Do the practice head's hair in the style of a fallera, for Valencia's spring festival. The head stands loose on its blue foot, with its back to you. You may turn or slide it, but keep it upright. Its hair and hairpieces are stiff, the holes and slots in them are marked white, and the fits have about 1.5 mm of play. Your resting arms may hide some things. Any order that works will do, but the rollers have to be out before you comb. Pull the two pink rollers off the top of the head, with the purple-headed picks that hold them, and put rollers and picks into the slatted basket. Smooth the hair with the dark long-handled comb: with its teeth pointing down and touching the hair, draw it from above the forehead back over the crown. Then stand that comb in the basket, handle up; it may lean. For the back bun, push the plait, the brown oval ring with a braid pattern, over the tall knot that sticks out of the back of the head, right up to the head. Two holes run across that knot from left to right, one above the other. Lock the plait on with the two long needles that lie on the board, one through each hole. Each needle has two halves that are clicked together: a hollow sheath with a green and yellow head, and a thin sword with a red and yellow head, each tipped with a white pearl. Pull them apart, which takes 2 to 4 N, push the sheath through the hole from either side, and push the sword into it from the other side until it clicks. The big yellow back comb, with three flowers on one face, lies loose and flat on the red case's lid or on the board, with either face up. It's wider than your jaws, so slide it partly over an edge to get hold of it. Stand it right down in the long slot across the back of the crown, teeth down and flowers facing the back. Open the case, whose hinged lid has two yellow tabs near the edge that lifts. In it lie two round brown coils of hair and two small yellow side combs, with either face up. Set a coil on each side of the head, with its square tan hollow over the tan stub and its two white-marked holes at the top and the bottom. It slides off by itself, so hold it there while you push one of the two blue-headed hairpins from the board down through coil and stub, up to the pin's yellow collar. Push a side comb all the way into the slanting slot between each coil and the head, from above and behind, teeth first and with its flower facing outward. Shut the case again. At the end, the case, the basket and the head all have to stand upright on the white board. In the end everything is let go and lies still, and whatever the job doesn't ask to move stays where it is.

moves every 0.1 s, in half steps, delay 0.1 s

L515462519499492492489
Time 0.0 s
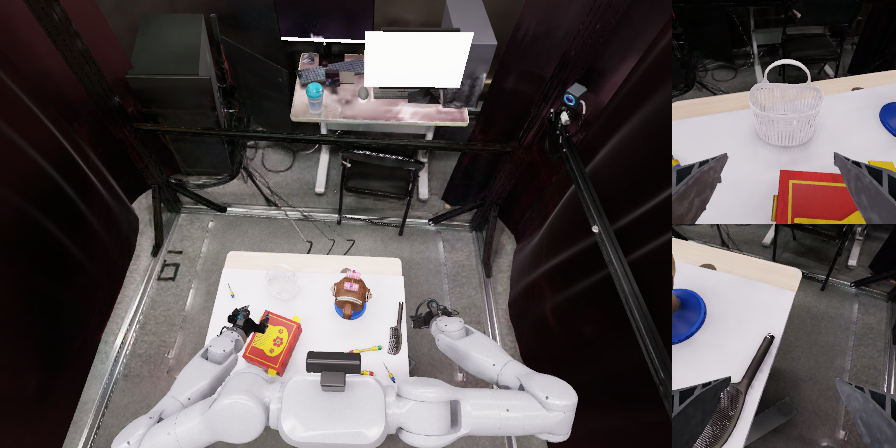C557 R580831365489581558597497523079e621731275 L430831368525557578595499470079e389752256

L530422536495484484489
L541396551499482482494
L541396551499482482500
L549400549497484478500
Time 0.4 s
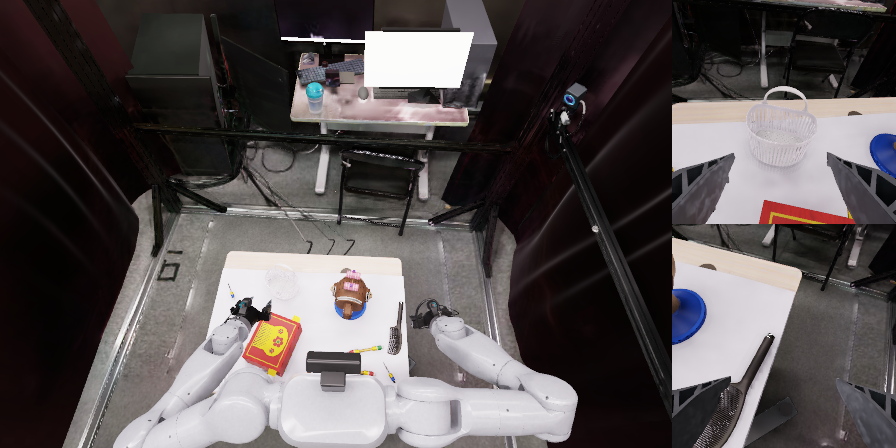C557 R580831365489581558597497523079e621731275 L435818375522559578598488482068e390755257

L553400552496484476500
L561410548492484471500
L567418545492484469500
L573428541488488469500
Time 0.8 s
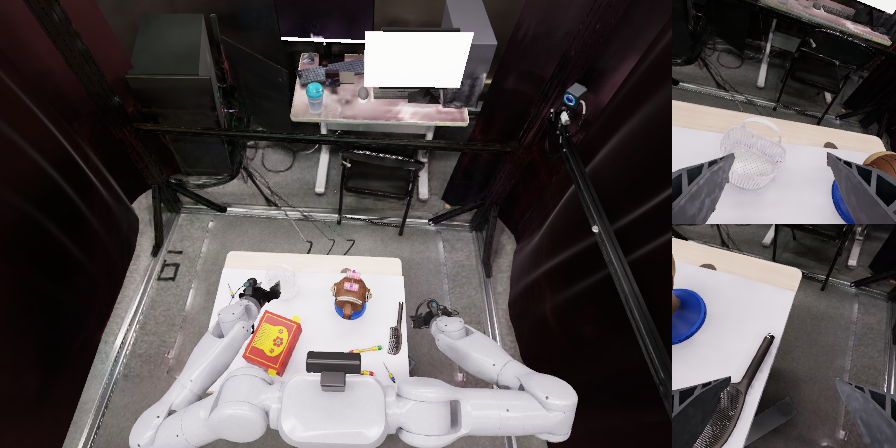C557 R580831365489581558597497523079e621731275 L446801383522561576595469497068e394764266

L580434537484492469500
L576446533484498475500
L574460527485504479500
L559472522487506485500
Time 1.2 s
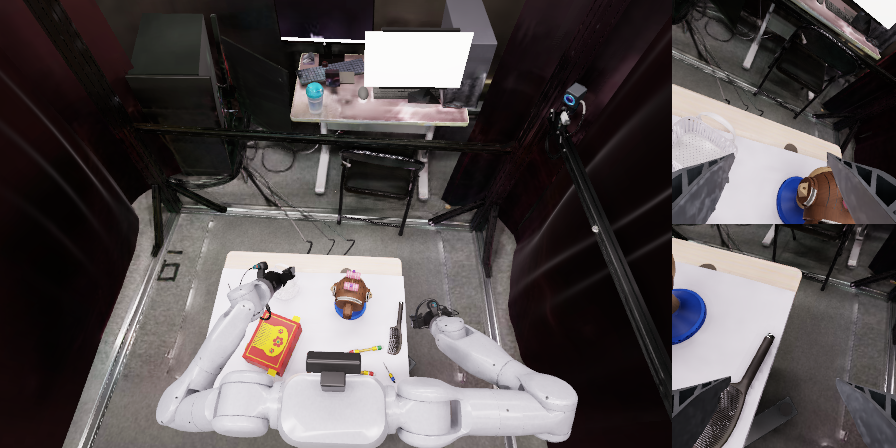C557 R580831365489581558597497523079e621731275 L461791389531565569587451507068e401774282

L559478518485510489500
L565480518482512493500
L565480518484512493500
L567480518484516499500
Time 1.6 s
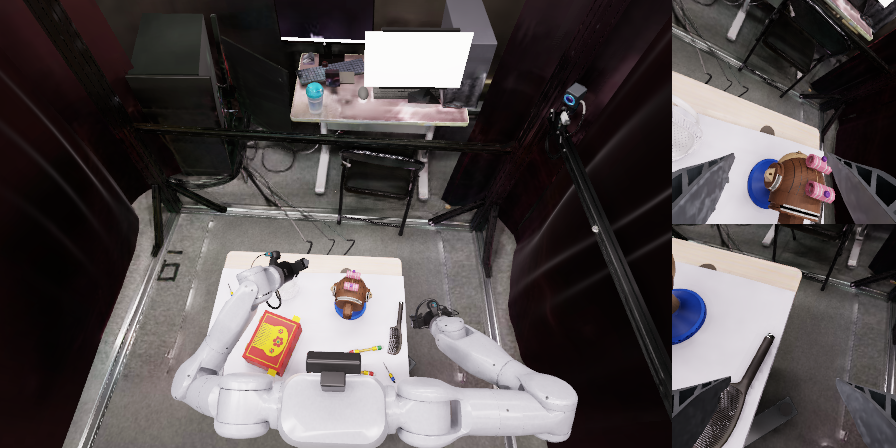C557 R580831365489581558597497523079e621731275 L473787392541571558583445508068e406775297

L569482519484522505500
L559480518488520505500e509454581
L557490514489518511500e509444579
L557500512489520519500
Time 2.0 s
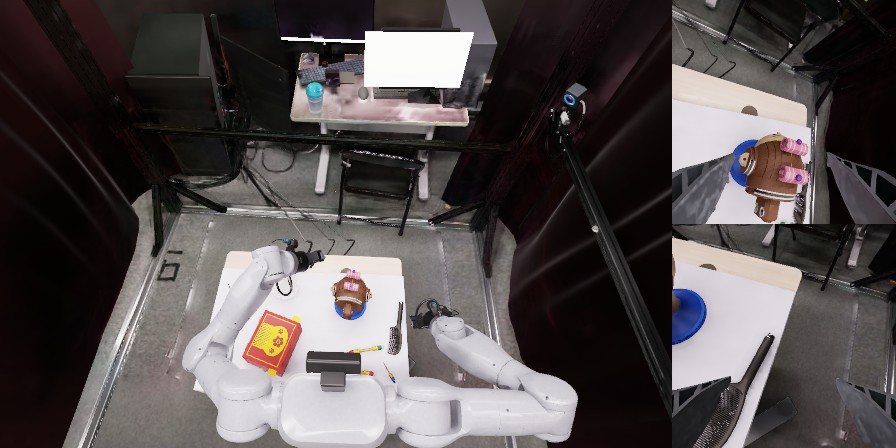C557 R580831365489581558597497523079e621731275 L487785394546578543585448503068e412770314

L548498507491516513500
L548506503495516518500e526458556
L556520500492518526500e536448563
L561532494494518530500
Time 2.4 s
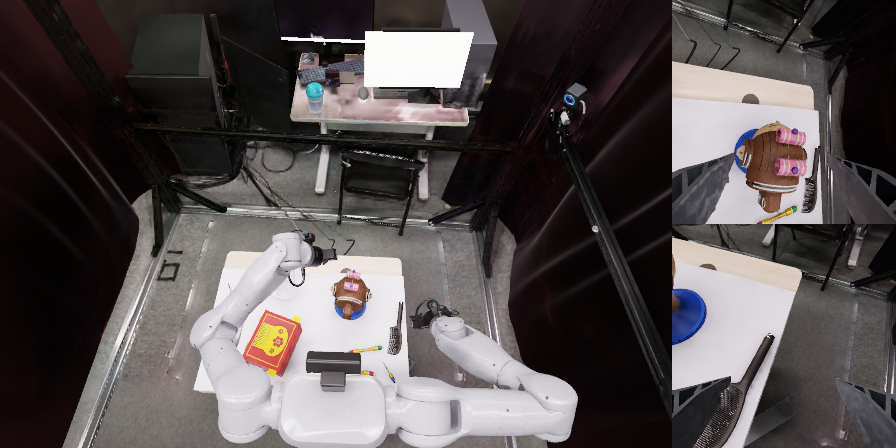C557 R580831365489581558597497523079e621731275 L497787395539586532592460495068e418762326

L557540490496516532500
L541530491497512522500e534468534
L533534488499508516500e520468525
L521550485501504520500
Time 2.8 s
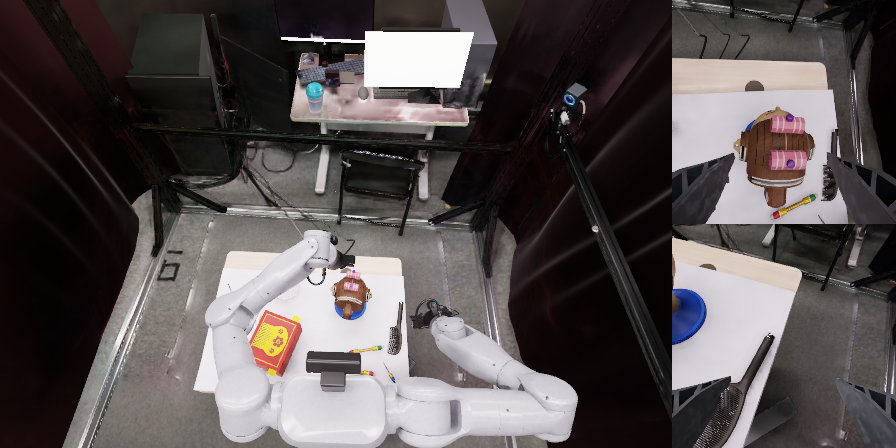C557 R580831365489581558597497523079e621731275 L507794393526593526596477487068e427756335

L528558478501506522500
L521536485499504514500e519482515
L517532487499504510500e511472517
L506528494501502512500
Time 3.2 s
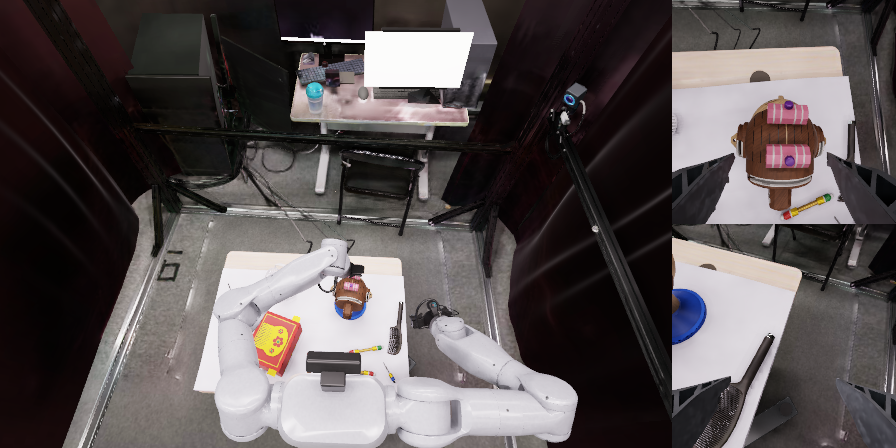C557 R580831365489581558597497523079e621731275 L511803389516596525598488484068e432754338

L511530489501502510500
L511524491501502508500
L509522491499502508500e509470515
L506518494500500506500e505458518
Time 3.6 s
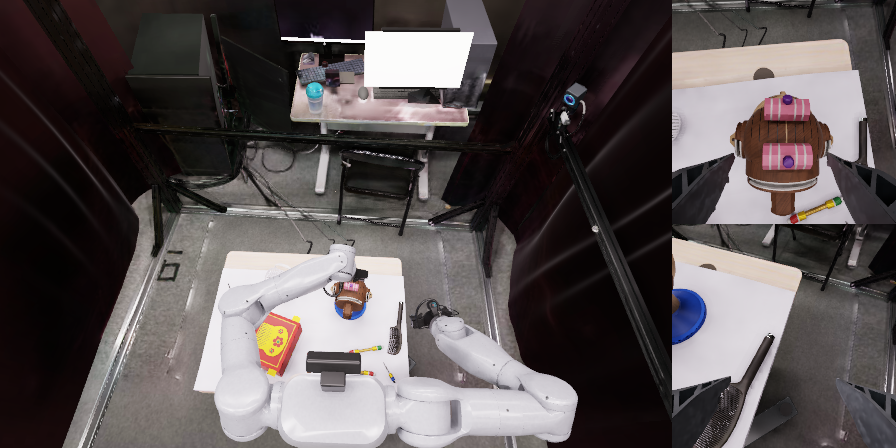C557 R580831365489581558597497523079e621731275 L513808387510596525598494483068e435752340

L500508502502502506500
L502510498
L504510496500500504500
L504512496e509466513
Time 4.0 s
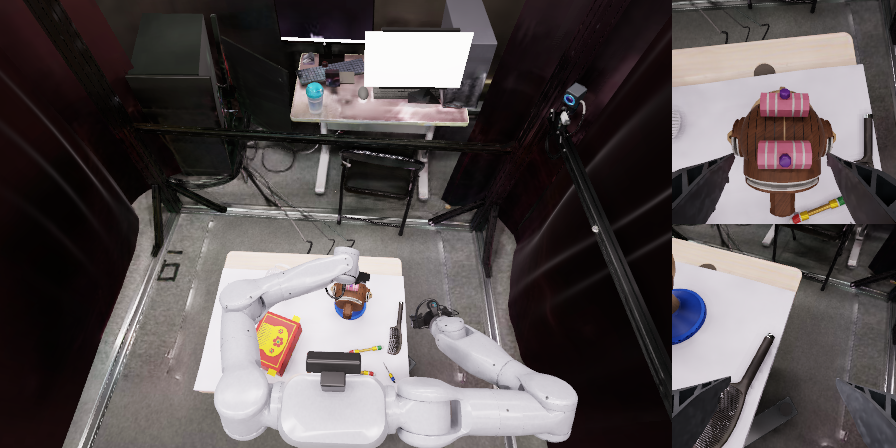C557 R580831365489581558597497523079e621731275 L514810387507597525598497482068e436747342

L504512496502502504500e507458514
L496502506504502506500
hold
hold
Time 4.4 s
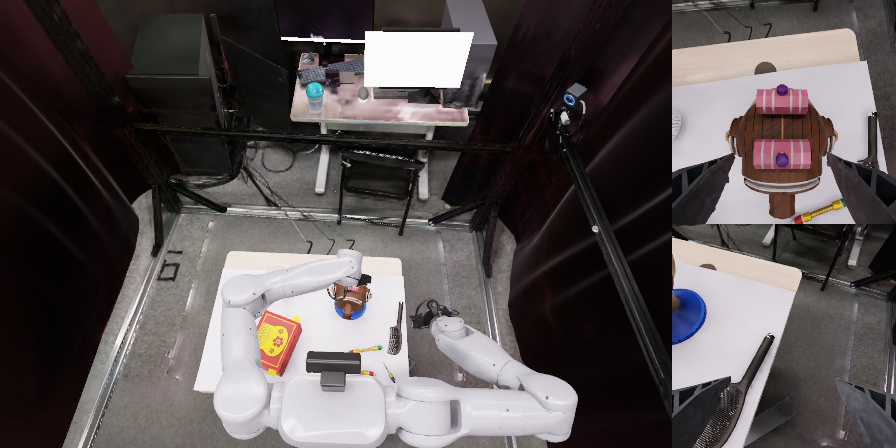C557 R580831365489581558597497523079e621731275 L515812386505597526598499482068e438743344

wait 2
L500518500
L500532500
L500536496
L500528498e502492502
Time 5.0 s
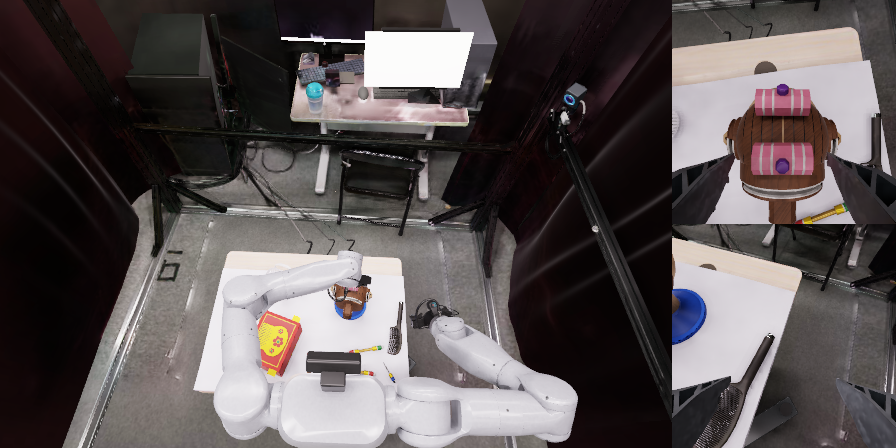C557 R580831365489581558597497523079e621731275 L515816386505596526598500482068e438743344

L502518498e502484504
L498512504
L500512502
L500514500
